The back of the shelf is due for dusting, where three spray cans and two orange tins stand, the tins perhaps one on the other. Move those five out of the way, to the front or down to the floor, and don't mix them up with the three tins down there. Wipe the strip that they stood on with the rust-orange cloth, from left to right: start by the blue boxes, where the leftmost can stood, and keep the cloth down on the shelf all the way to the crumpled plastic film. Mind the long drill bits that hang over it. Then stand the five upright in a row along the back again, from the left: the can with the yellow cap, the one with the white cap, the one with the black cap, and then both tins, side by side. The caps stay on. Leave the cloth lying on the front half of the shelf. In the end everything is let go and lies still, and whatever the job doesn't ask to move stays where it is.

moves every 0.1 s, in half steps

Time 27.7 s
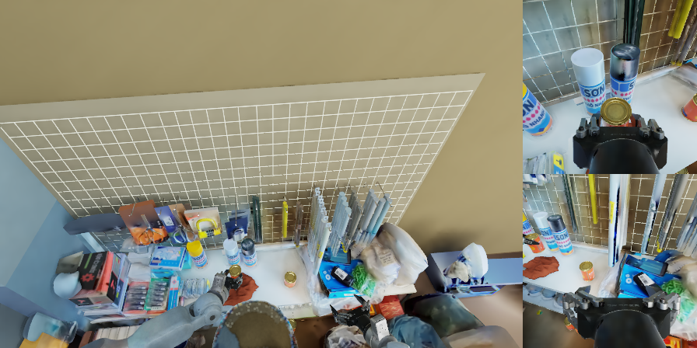C545 R569771347472556578594498535104e571736201 L464789386523564573594504467055e371729285

L545494499500508500490
L559494497502512501490
L580492494503518500490
L545496499500510500490
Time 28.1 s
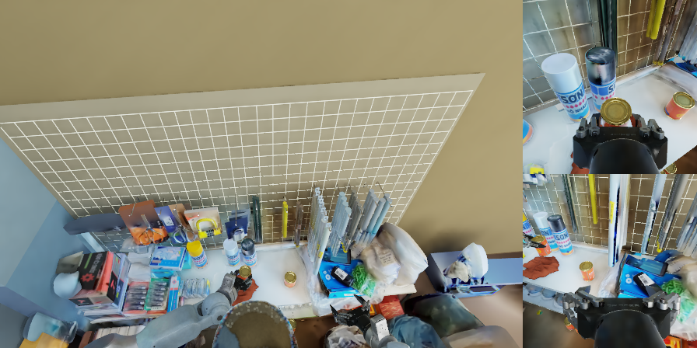C545 R569771347472556578594498535104e571736201 L476789384529565570591504459055e375732290

L546496502500510500490
L560494500502514501490e521502541
L579494496502516501490e529502550
L545494499502510501490
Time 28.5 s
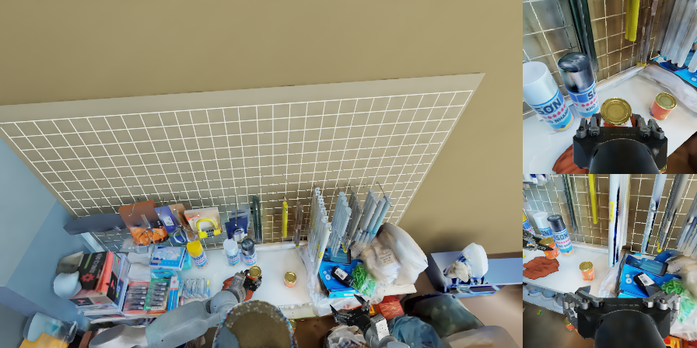C545 R569771347472556578594498535104e571736201 L487789384535565568587504451055e380733297

L545494499502510501490
L559496497502514501490
L580494494500516500490e535498552
L545496499500510500490e518482544
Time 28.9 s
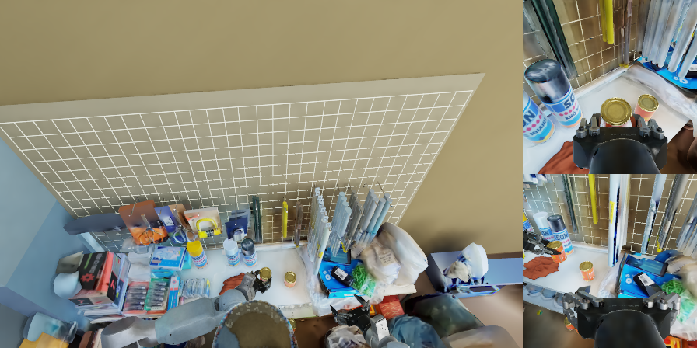C545 R569771347472556578594498535104e571736201 L499789382540565564582505443055e385734303

L535514505502508501490
L537540505502508501490
L538540501502508501490
L516546503e514498517
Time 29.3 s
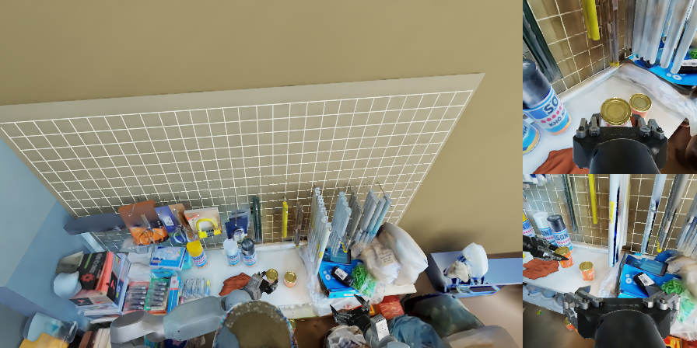C545 R569771347472556578594498535104e571736201 L505795382543565562579506439055e388735307

L502548507e510496513
L498546509
L499522507
L502520501
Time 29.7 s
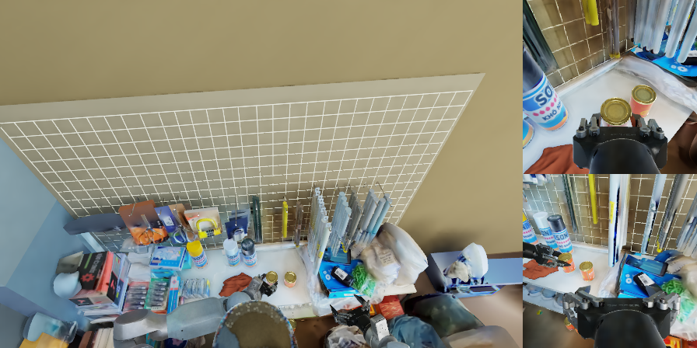C545 R569771347472556578594498535104e571736201 L505803384543565562579506439055e390735308

L503520503
L502524501
L503518503
L503512503
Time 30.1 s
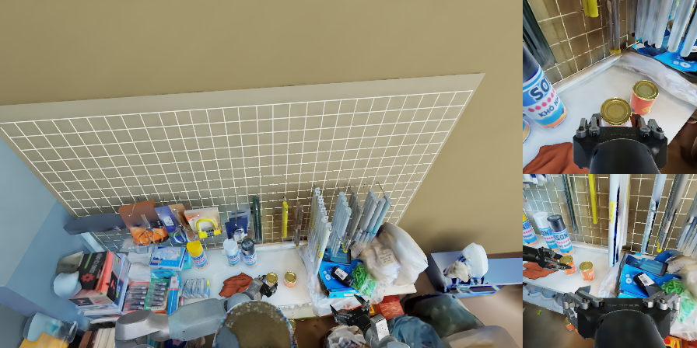C545 R569771347472556578594498535104e571736201 L505807384543565562579506439055e390736308

L504510501
L504510501
L504510501
L503510500
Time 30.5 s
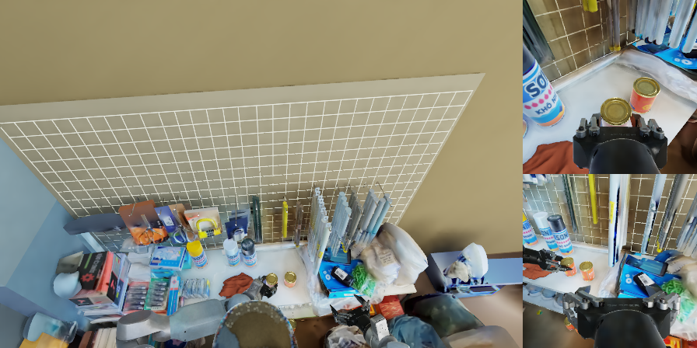C545 R569771347472556578594498535104e571736201 L505809384543565562579506439055e391736308

L502508501
L503504500
hold
hold
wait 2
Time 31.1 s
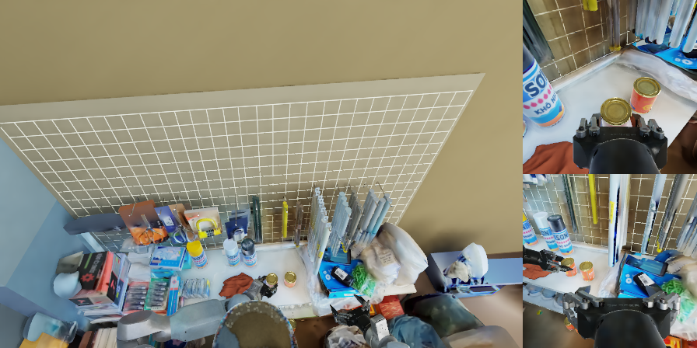C545 R569771347472556578594498535104e571736201 L505810384543565563579506439055e391737308

L501502498500500500522
L501502498500500500522
L501502498500500500520
L500496503500500500507
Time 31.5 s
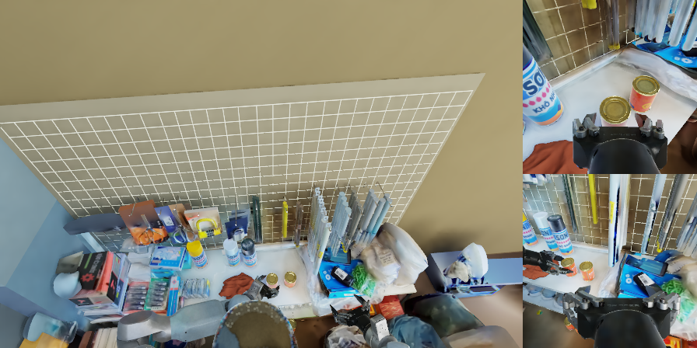C545 R569771347472556578594498535104e571736201 L505810384543565562579506439075e391737308

L500496503
L500496503
L500496503
L500496503
L492486491
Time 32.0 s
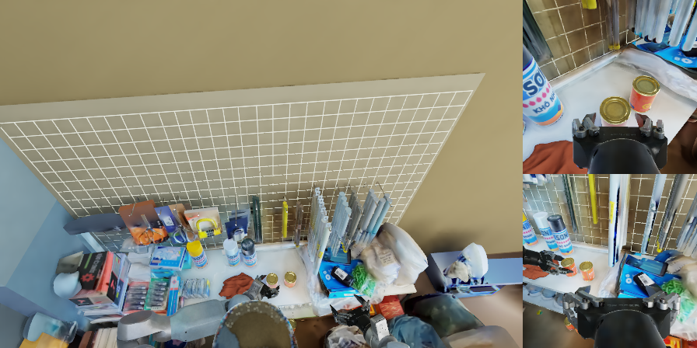C545 R569771347472556578594498535104e571736201 L505810384543565562579506439076e391736308

L484476476
L471462460
L467454449
L473452467503484497500
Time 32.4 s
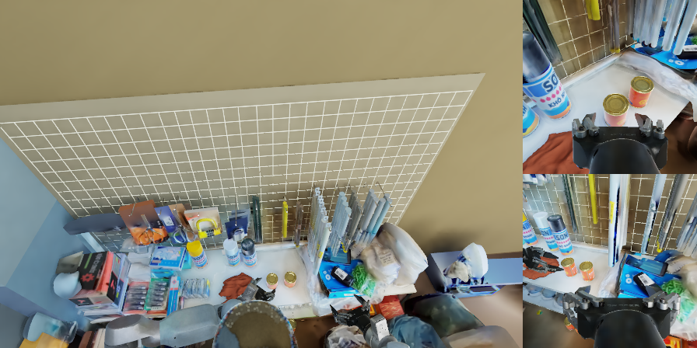C545 R569771347472556578594498535104e571736201 L499802378541565564581507442076e386734304

L482454485504472495500
L503468503502468494500
L510478522504466493500
L507486529504466493500
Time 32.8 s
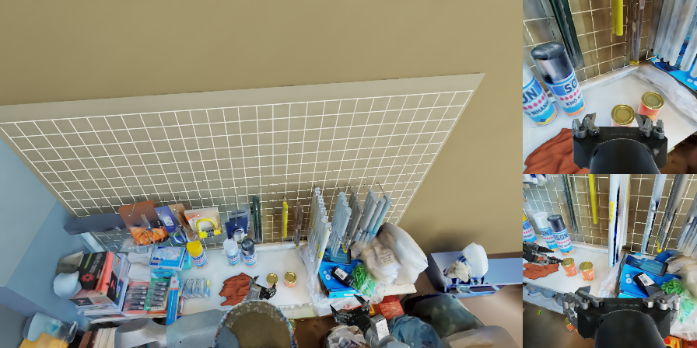C545 R569771347472556578594498535104e571736201 L498795380527561575593505462076e392741303

L493492530504466495500
L484490531504464495500e556552486
L480490530504464495500e555552481
L473492529502464494500
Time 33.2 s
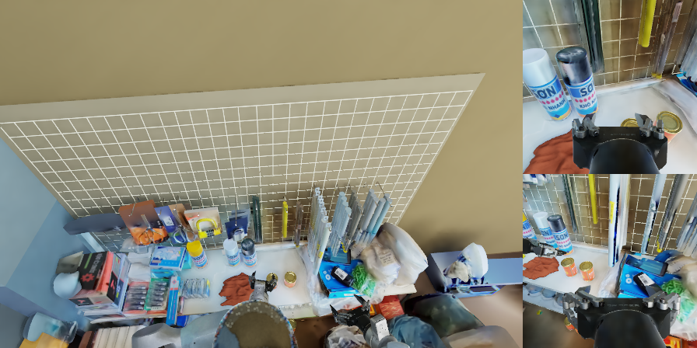C545 R569771347472556578594498535104e571736201 L494792387509558581599503487076e402750302

L467490530504464495500
L463490529504466495500
L468494523504472495500e543538473
L472496521503478497500e539538465
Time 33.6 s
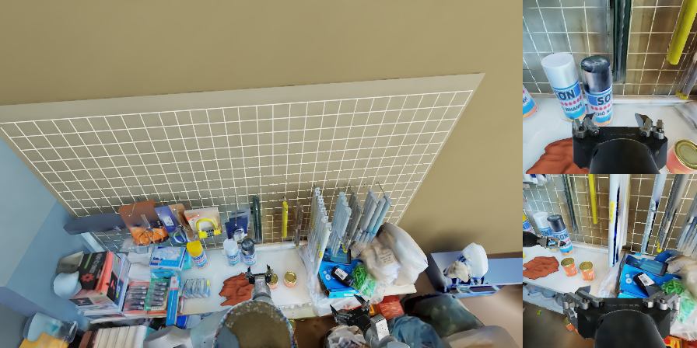C545 R569771347472556578594498535104e571736201 L488789393492554583600500509076e410756300

L477506509500482497500
L480502509501486498500
L484500507501488498500
L488500505500490500500e527522473
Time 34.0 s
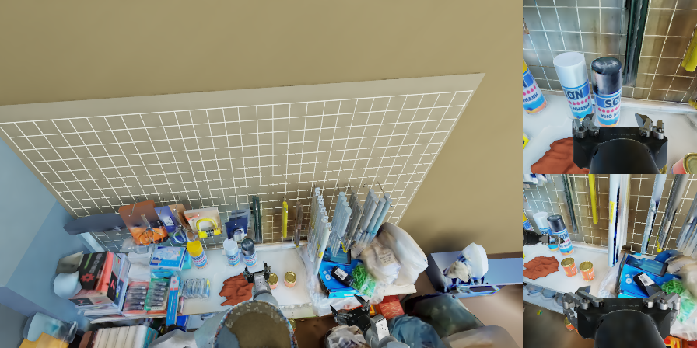C545 R569771347472556578594498535104e571736201 L484788395485553583598499519076e415759297

L489500507500492500500e530526467
L492508501497492497500
L489504504500492497500
L491502505501492498500
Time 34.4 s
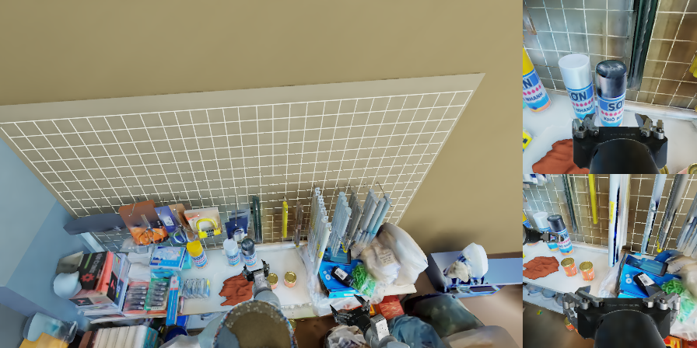C545 R569771347472556578594498535104e571736201 L482787396481554582597498524076e419762294

L492504501e523518472
L497504500e519518471
L499510494
L500504497
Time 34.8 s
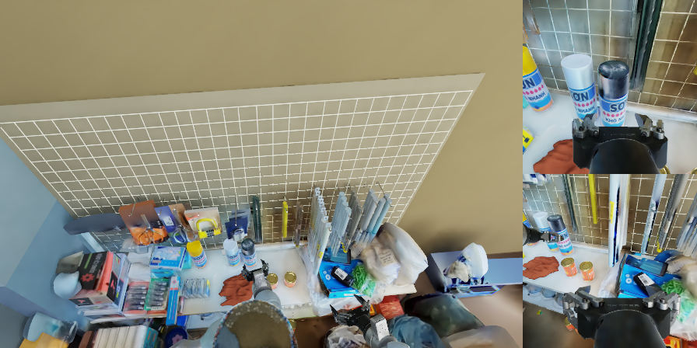C545 R569771347472556578594498535104e571736201 L481788396479553582597498526076e421764291

L500504497
hold
hold
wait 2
L489510525499508502500
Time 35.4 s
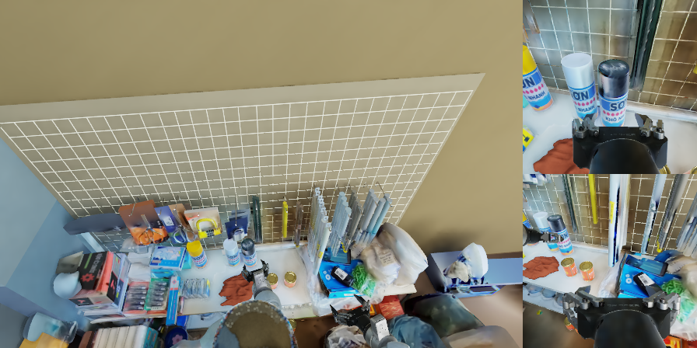C545 R569771347472556578594498535104e571736201 L482788397481554582597498524076e421764291

L479518547499514502500
L468512541500508503500e477494496
L479508535e495502493
L489514532500504500500
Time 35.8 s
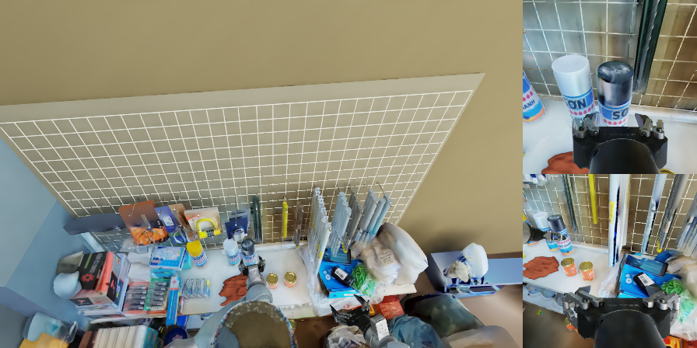C545 R569771347472556578594498535104e571736201 L479791404486554583598498518076e417763291

L489510532
L486504530
L491502526
L494502523
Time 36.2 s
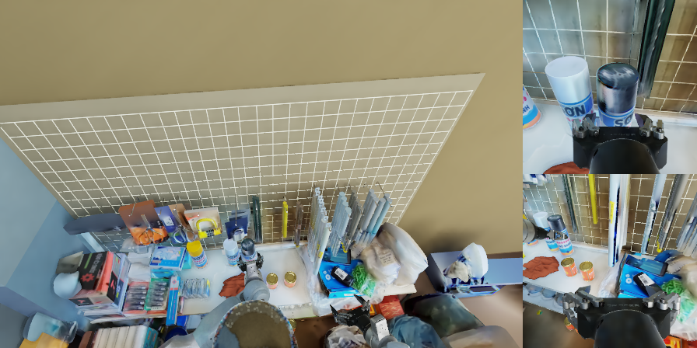C545 R569771347472556578594498535104e571736201 L476793409486554583599499517076e417762293

L497500519e509502502
L500500513e508502499
L498502509
L498504509
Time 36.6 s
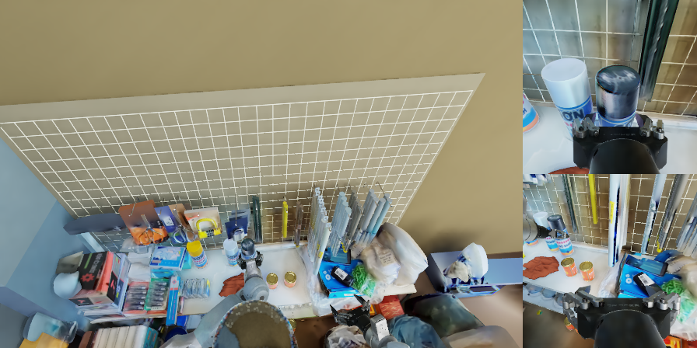C545 R569771347472556578594498535104e571736201 L476793412486554583599499517076e418762294

L498502512
L498500514
L498498512
L499498507
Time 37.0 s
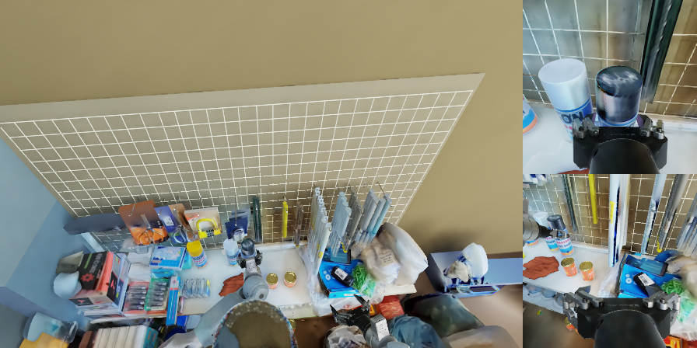C545 R569771347472556578594498535104e571736201 L475793413486554583599499517076e418761294

L502498504
L503498503
L503496503
L500496503
hold
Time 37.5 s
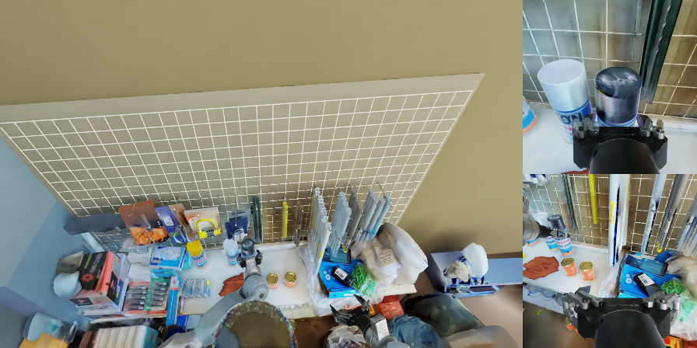C545 R569771347472556578594498535104e571736201 L476793414486554583599499517076e418761295

hold
hold
L500500500500500500460
L500500500500500500460
L500500500500500500460
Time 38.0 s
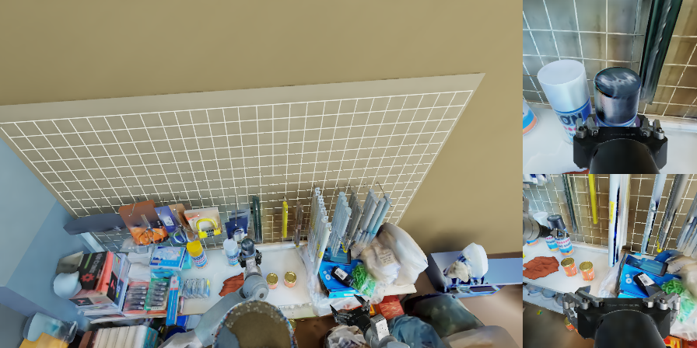C545 R569771347472556578594498535104e571736201 L476793414486554583599499517068e418761295

L500500500500500500460
L500500500500500500460
L498484493
L499466486500504500490
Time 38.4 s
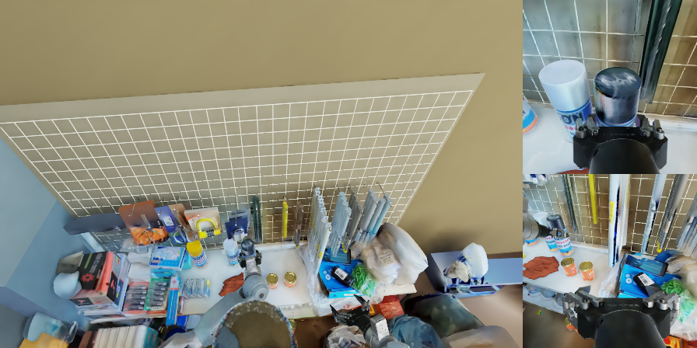C545 R569771347472556578594498535104e571736201 L476792413487554583599499516068e417761294

L510446466502516501490
L518438450502524501490
L535436433502532501490
L549434426502538501490
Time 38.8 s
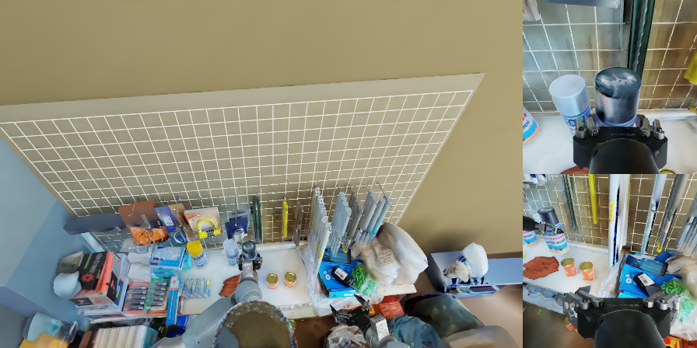C545 R569771347472556578594498535104e571736201 L480781403501555584600501498068e408759291

L556448432502536501490
L556462445503532503490e452468514
L551476454500528503490e455462525
L552478463503526503490
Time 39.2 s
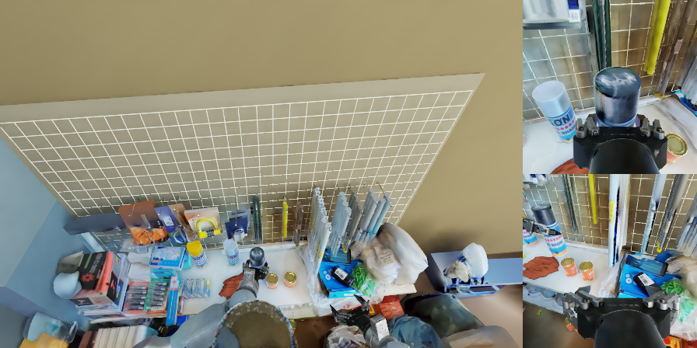C545 R569771347472556578594498535104e571736201 L490775392518555582597502477068e399753293

L564484464503526503490
L566494461500526503490e483470533
L564492464502526501490e483464543
L564490467503528503490
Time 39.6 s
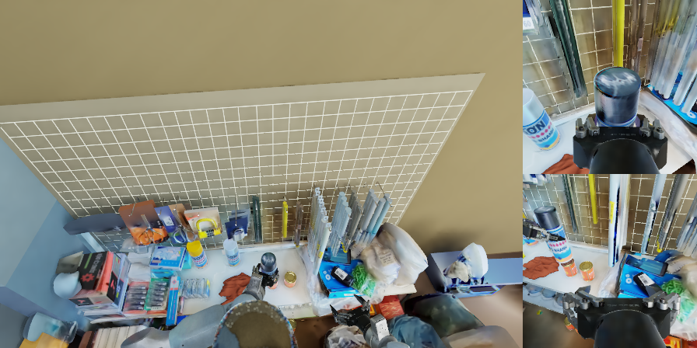C545 R569771347472556578594498535104e571736201 L503775384532555577591504460068e396748298

L565496466502528504490
L567496467500526503490
L571494465502526501490e502466548
L568494465502528501490e501458555
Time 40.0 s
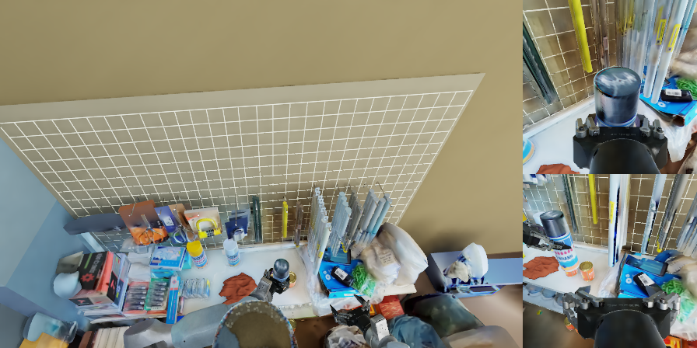C545 R569771347472556578594498535104e571736201 L517775377545556569582505443068e397744305

L565496469503528503490
L564498467502526504490
L569498464500526503490e519468549
L542494481502516501490e509460549
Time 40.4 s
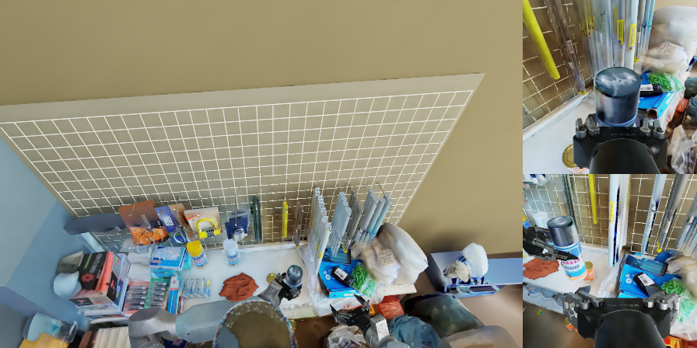C545 R569771347472556578594498535104e571736201 L528776370555557561571506430068e399740312

L533514488504514501490
L543538483502516501490
L541542479499516502490e518482528
L521544494500508500490e510482522
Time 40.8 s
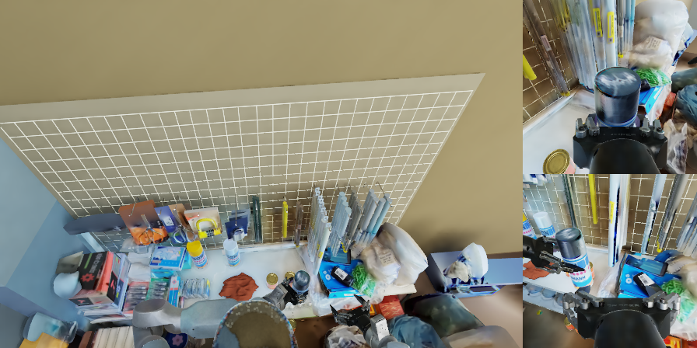C545 R569771347472556578594498535104e571736201 L536782367561557555564506423068e401736318

L504548508
L499554504
L503530500
L504524498
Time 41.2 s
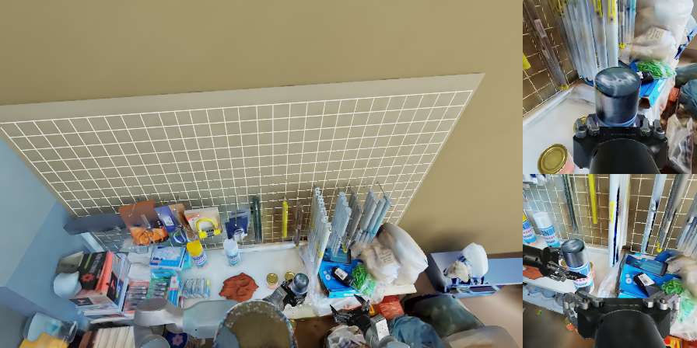C545 R569771347472556578594498535104e571736201 L535790368560558555563507423068e402735318

L506520499
L503526500e506500505
L504520498e506498505
L503514500
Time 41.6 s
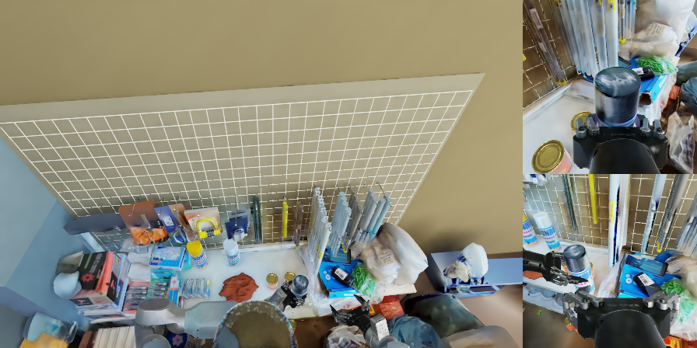C545 R569771347472556578594498535104e571736201 L536795369561557555563507423068e402736318

L504508501
L504508501
L505510497
L504510495
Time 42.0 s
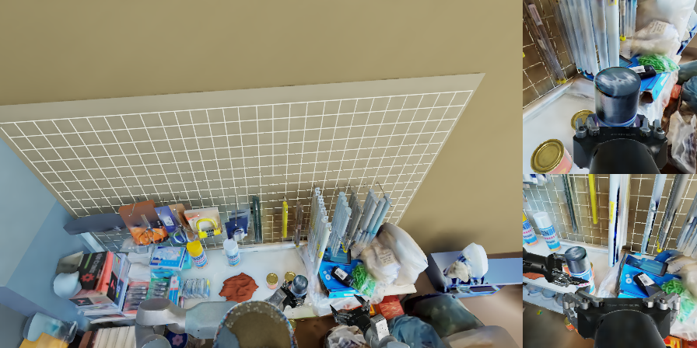C545 R569771347472556578594498535104e571736201 L535797369561557555563507423068e403736318

L505510497
L507504498
L505502497
L504502495
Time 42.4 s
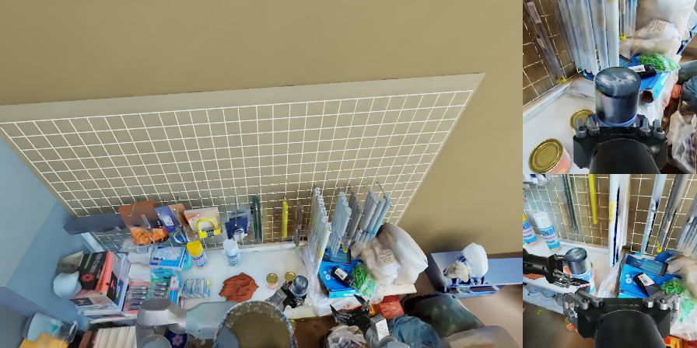C545 R569771347472556578594498535104e571736201 L536798370561557555563507423068e403736318

L502502494
L501502496
hold
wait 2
L500500497500500500519
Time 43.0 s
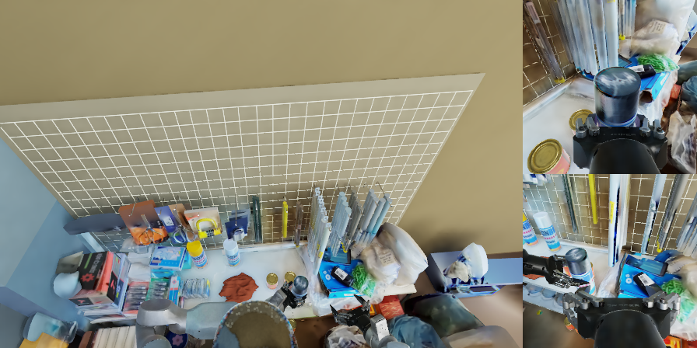C545 R569771347472556578594498535104e571736201 L536798369561557555563507423068e403737318

L501500498500500500519
L500500500500500500517
L499500502502500501506
hold
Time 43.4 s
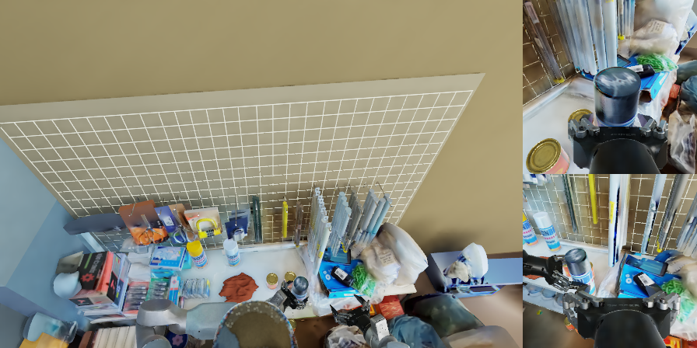C545 R569771347472556578594498535104e571736201 L536798369561557555563507423085e403737318

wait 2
L485494490
L471490476
L451486462
L446484455498498499500
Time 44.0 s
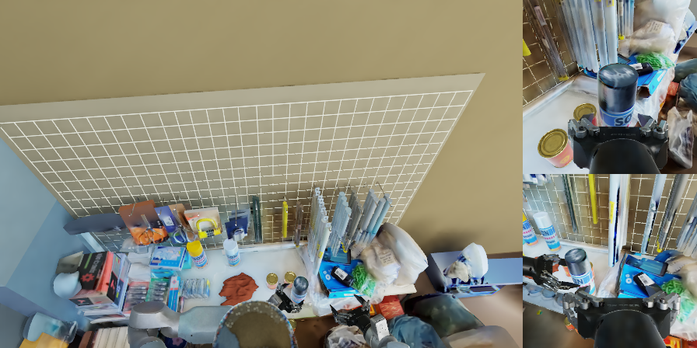C545 R569771347472556578594498535104e571736201 L530795364561557556563508423085e397735315

L458486463
L453488484498492499500
L436488504500482497500e460506454
L427490512500480497500e458508447
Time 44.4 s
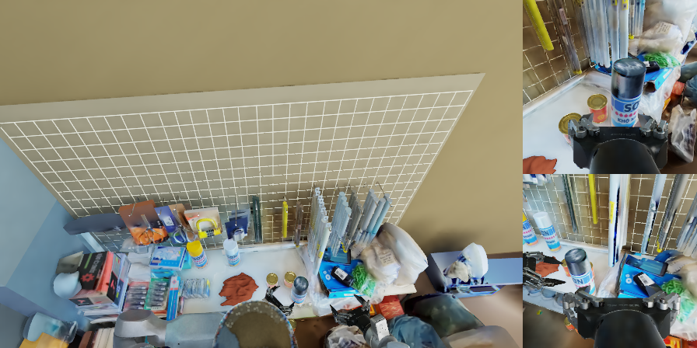C545 R569771347472556578594498535104e571736201 L518793362557556560569507428085e389734308

L434494520500478497500
L434492536500474497500
L436494536500474497500
L435494537500474497500
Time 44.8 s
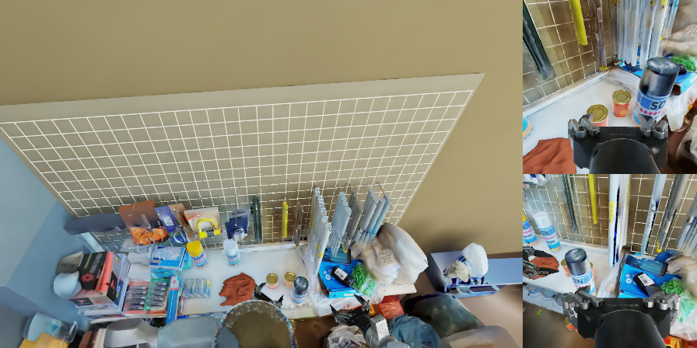C545 R569771347472556578594498535104e571736201 L506792368546555569581506441085e384735302

L434496536500474497500e487512466
L435496537501474498500e490514465
L434498536500472497500
L434496539500472497500
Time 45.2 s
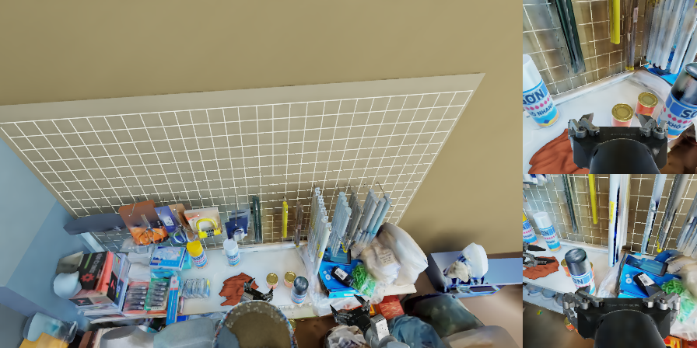C545 R569771347472556578594498535104e571736201 L495791374536555576589504455085e382736297

L434496539500474497500
L435496537500474497500
L431498539501472498500e498512477
L434498539501474498500e501516477
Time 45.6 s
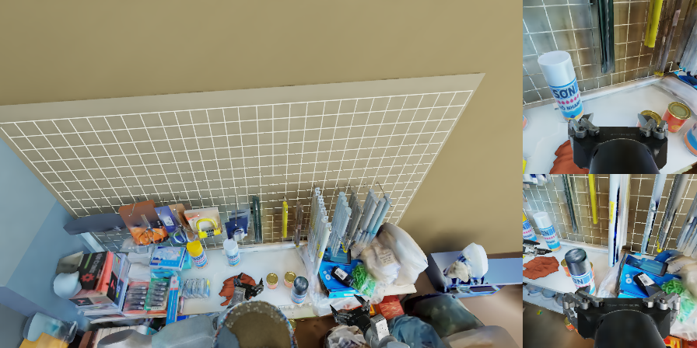C545 R569771347472556578594498535104e571736201 L482790382522554581596503472085e381737294

L434498536500474497500
L434496539500474497500
L438496537501476498500
L460498524501484498500
